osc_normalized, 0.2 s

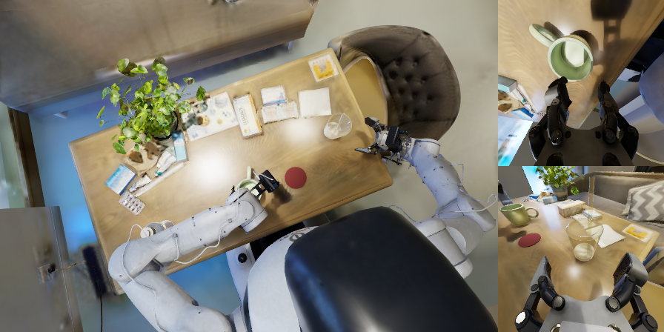R 318 -412 98, 67 74 -12, 74 -67 -1, 120. L 231 73 138, 4 -5 -100, -95 -33 -2, 53. Camera 247 65 1136, 10 -4 -99, -37 -93 0

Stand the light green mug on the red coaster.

[-0.021, -0.010, -0.038, 0.004, -0.013, 0.021, -1.00, -0.034, -0.042, -0.037, 0.027, 0.027, -0.027, 0.14]
